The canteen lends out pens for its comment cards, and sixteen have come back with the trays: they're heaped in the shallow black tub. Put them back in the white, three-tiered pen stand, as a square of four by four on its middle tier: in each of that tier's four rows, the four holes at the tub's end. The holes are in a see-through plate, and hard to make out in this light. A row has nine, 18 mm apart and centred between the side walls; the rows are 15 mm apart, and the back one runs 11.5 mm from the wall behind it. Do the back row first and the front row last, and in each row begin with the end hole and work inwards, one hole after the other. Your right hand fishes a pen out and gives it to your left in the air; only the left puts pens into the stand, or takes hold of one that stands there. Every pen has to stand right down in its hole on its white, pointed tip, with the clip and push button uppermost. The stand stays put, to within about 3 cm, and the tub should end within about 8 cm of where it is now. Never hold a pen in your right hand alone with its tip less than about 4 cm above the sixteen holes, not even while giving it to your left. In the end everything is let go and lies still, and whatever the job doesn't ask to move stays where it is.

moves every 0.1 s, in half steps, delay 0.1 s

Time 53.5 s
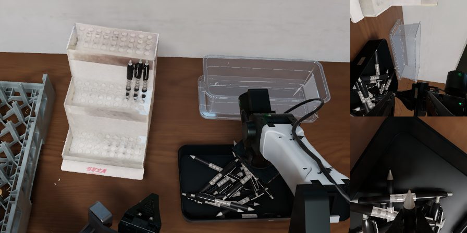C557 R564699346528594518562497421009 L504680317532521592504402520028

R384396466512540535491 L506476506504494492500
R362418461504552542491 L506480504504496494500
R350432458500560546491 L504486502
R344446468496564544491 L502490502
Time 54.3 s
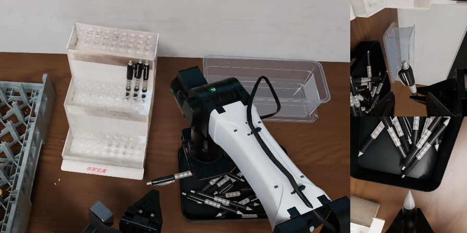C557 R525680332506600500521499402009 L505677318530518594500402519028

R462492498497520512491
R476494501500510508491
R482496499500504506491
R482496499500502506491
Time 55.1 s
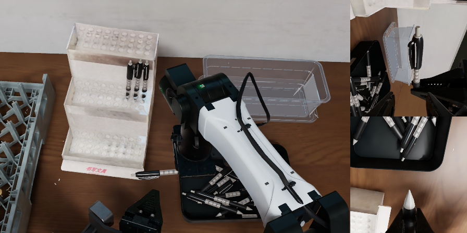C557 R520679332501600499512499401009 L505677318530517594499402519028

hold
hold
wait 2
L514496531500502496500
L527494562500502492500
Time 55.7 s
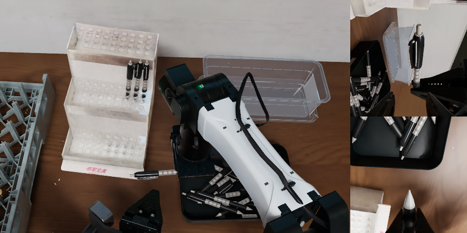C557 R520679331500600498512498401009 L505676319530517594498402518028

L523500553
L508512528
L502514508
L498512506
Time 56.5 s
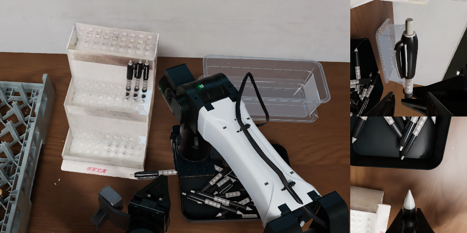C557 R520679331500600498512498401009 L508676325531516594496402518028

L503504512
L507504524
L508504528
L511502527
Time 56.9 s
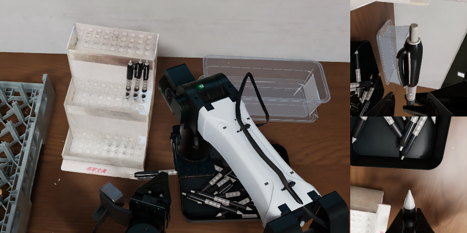C557 R520679331500600498512498401009 L509677328531517594496402519028

L509502515
L506500506
hold
hold
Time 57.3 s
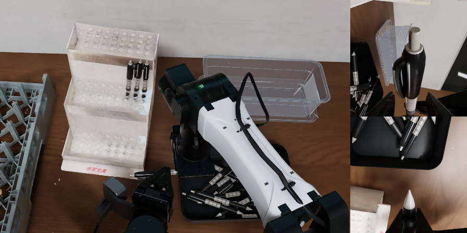C557 R520679331500600498512498401009 L510677330531517594496402519028

L500500500502500502472
L500498500502500502472
L500498500500500500492
L500498500500500500492
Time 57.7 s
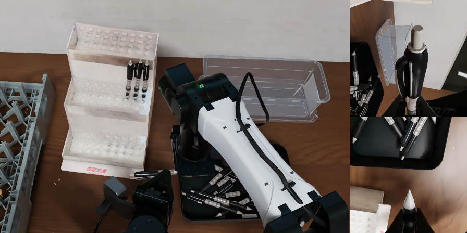C557 R520679331500600499512499401009 L510678330531517593496402519009

L500498500500500500492
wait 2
R500500500500500500515
R500500500500500500515
R500500500500500500512
hold
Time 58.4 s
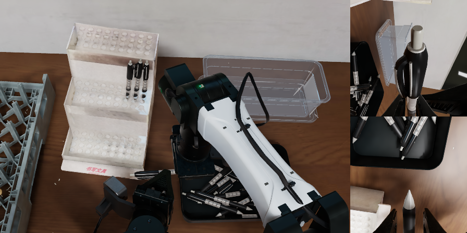C557 R520679331500600499512499401023 L510678330531517593496402519009

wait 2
R502486498504500502500
R502470498510498505500
R518456495520478505500 L488496497
R534442492532458508500 L476496495
R569456492540418500510 L448486499505504516492
R595482491543388488510 L424482502506510534492
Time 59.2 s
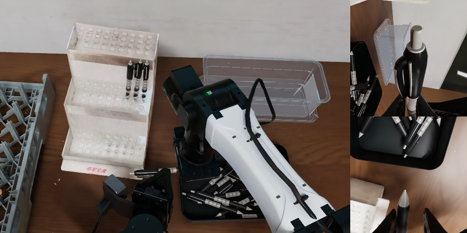C557 R522674330495599510529511405028 L508675331533516593496402518009

R615510490540364470505 L407470521514518569492
R619524490538350456500 L414452533523532591492
R615526490539346446500 L432444538532546612492
R613524490539346438500 L448440539537558624492
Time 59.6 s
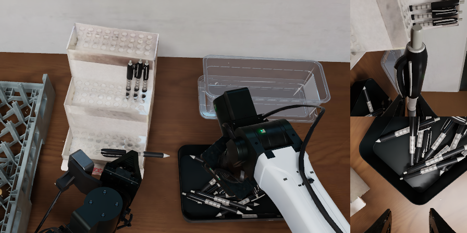C557 R540679330494596528580521444033 L489670338530524592536408513009

R593516491533370444500 L462426542545566627492
R573510492527392449500 L464414542553574627492
R540502494516426465500 L467414546557576625492
R516496495509454478500 L469418548559578623492
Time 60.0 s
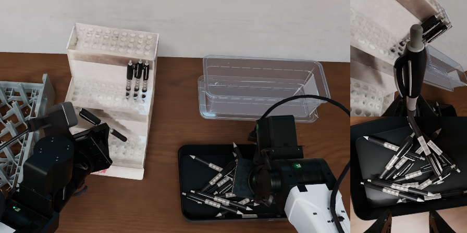C557 R552682328497593538599507492033 L478661347537532587580441488009

R506492500507476490500 L486428565553570603492
R506490500508488496500 L501446584545560587492
R506488500508494498500 L527484592529544558492
R506490500506498500500 L541508592518530535492
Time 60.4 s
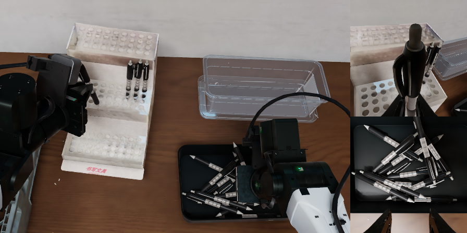C557 R553683328498592539600500506033 L473647362547533582588495452009

R504490500 L554528579507518516492
R502496500 L558538569502512508492
L553534549502508504492
L548524535
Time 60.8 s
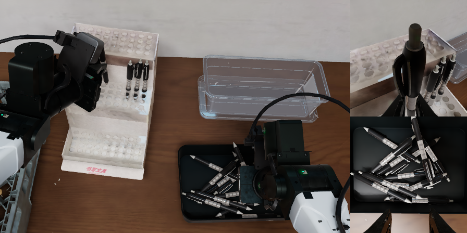C557 R553681328498591541600499507033 L479652375550535579584502446009

L531514520
L519506513
L514506509
L514508507
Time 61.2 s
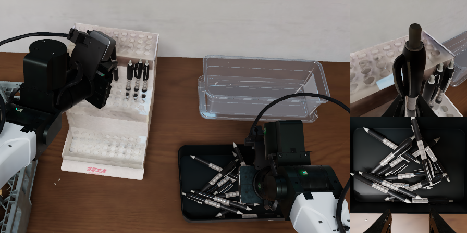C557 R553681328498591541600500507033 L482653376551534579583502445009

L514510507
L514510507
L510510505
L504506502
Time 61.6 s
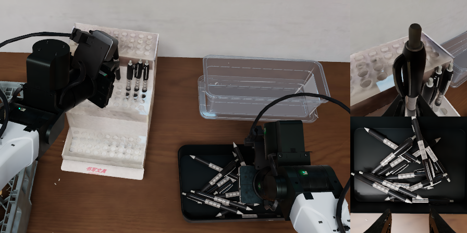C557 R553682328497591541600500507033 L483654377552535578583502444009

hold
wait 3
R501508522496494498500 L502508502498500500492
R502516542494490496500 L502514504
R499534590484478493500 L502530506494498502492
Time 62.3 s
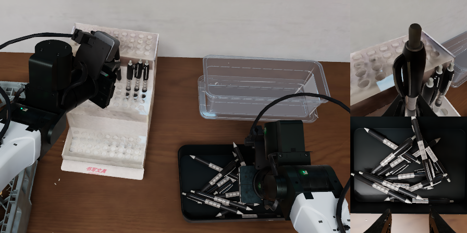C557 R553682329497592540600500507033 L483654377551534579583503445009

R499542630481466489500 L502544508490498501492
R498554646479458489500 L502556508488498503492
R498564640477454489500 L501564510486500503492
R496558606482460493500 L502564508486500503492
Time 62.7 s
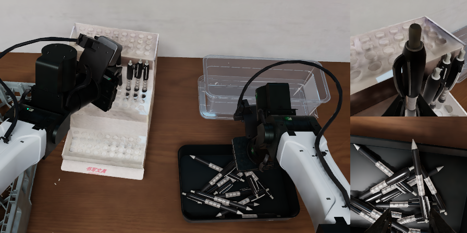C557 R554692351497597525597498523033 L484662379550539577584501445009

R496550580490468495500 L500562506486500503492
R496528542494478498500 L500544504490500501492
R497512526498486498500 L498530502494500502492
R497506514498490498500 L498514500
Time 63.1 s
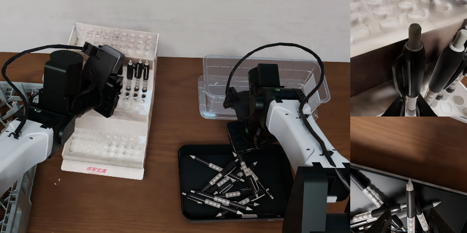C557 R554698359495598521594497533033 L484670380549545575584500445009

R499506512498492498500 L498508498
R499508510498494500500 L498506498
R498508508 L498506498
R498508506 L498506498
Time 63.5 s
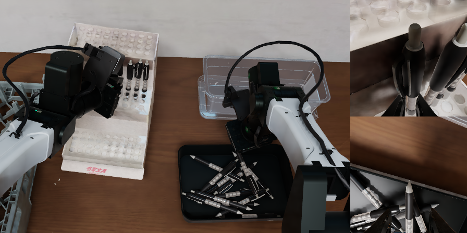C557 R553698360495598521594497535033 L484670380549545575584500445009

R500506504 L498506498
R500504502 L498506498
L498506498
L498506498
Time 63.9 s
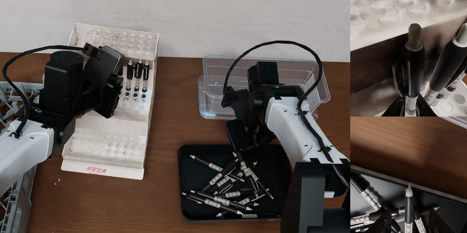C557 R553699361495598521593497537033 L484670380549545575584500445009

L498506498
L498506498
L498506498
L498506498
R500514498496500500491 L498506500498500500514
R500528496492500500491 L498506498498500500506
R500546492486500499495 L498506500
R501556488484500499500 L498504500
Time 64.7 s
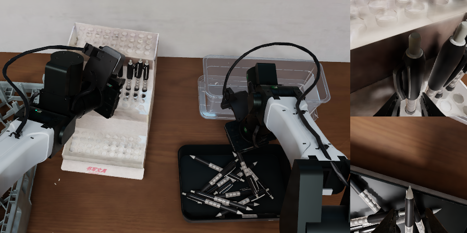C557 R553702360495598518593498537025 L484670380550545574583499445017

R501544490488500499500 L494504494
R500530492492500500500 L491500489
R500512496 L480494467
R500504498 L469484444
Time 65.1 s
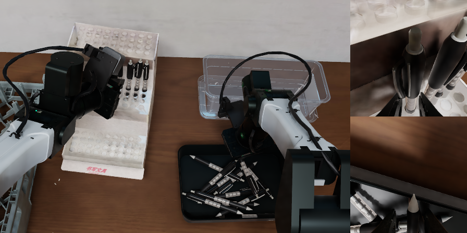C557 R553709359495599511593501537025 L484672379549546574583499445015

L454454415500496494513
L447424397505494488513
L464424382498482468507
L483440373489470449500
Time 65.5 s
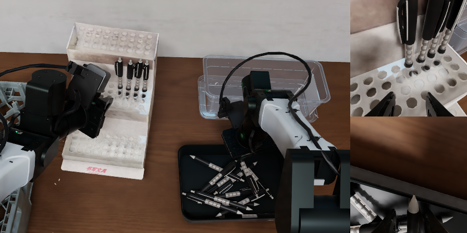C557 R553709359495599511593501537025 L477670366547547574585497448028

L513472371474454423500
L539496372467442402500
R500502498500500500475 L553512373460436388500
R500502498500500500475 L545522376456430379500
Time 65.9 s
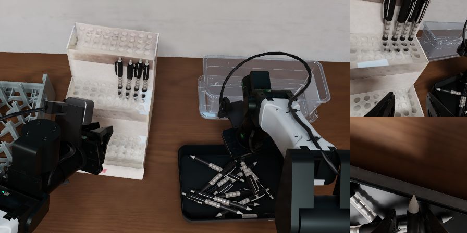C557 R553709359495599511593501537017 L482666344548537579586464465028

R500502498500500500491 L544526392457428373500
R500502498500500500491 L543528406459426370500
R500492500502500500491 L548538432461430374500
R500482502504500500491 L549550453461434378500
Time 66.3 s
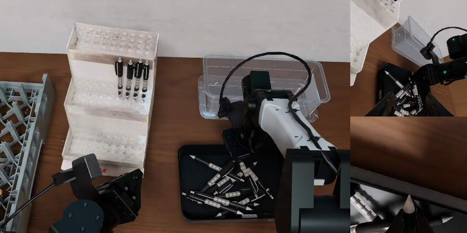C557 R553709359495599511593501537009 L499670322545522586547412498028

R500450502508502498491 L531552476467444402500
R500420502514502499491 L515538487474452423500
R493390490514520503491 L496510500487464447500
R483364481514538505491 L494486506496476464500
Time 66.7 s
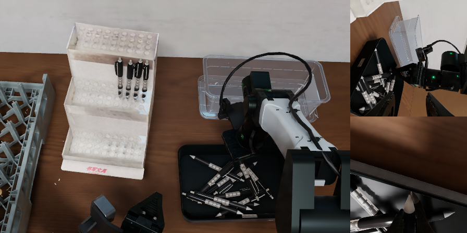C557 R554706356495599509594501535009 L506680317534521592511402519028

R466372462510576509491 L494474508501486476500
R447392447503606510491 L500476506501492484500
R432414428495630512491 L504480504501494488500
R429432412487646511491 L506480504503496490500
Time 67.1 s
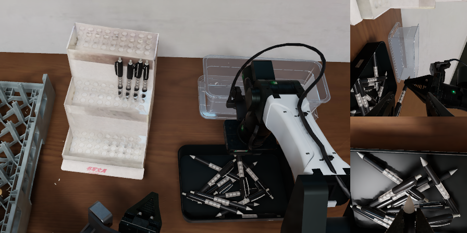C557 R546690348495599509600506495009 L504679318530519593503402519028

R426446416486658507491 L504484502502498492500
R422452426488664503491 L502492500
R415456443490662499491 L502492498
R410454457494662496491 L502494498
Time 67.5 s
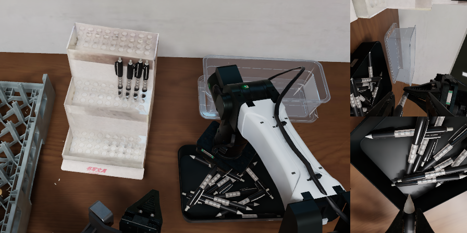C557 R534686336496600499577503436009 L505678318529518594500402519028

R423454480500636492491 L502494500
R434464490504612496491 L506494498
R438478501506576506491 L525498489498514498500
R456488496502546508491 L529498488498516498500
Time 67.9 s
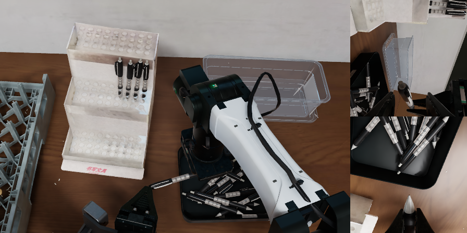C557 R525680331503600497528497404009 L502677319525517595500402518028

R486494501502526502491 L510498499498506498500
R492494504502514500491
R494494502502508498491 L496498502
R494494502 L492498504
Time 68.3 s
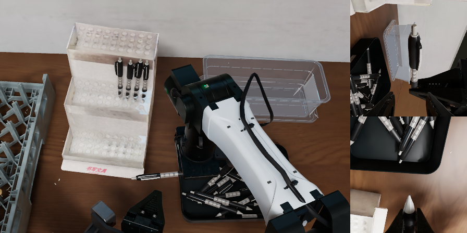C557 R522680331500600497513497401009 L506677318531518593499402519028

R496494502 L492498504
R498496500 L494498504
L494500502
L494500502
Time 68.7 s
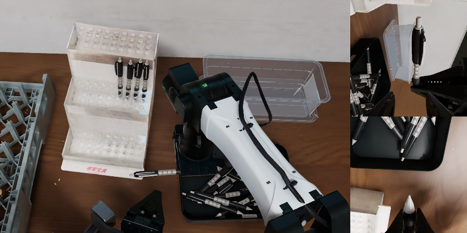C557 R521679332499600498512498401009 L506677318531518593499402519028

L494500502
R504500500 L496500502
hold
hold
hold
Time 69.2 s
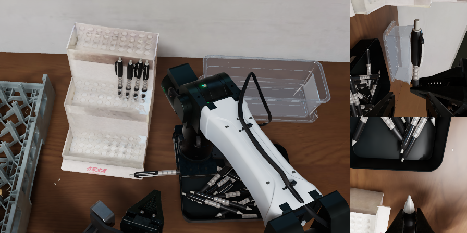C557 R521679332500600498512498401009 L505677318530518594499402519028

hold
hold
L508500532500502496500
L519498563500502492500
L519502555500504494500
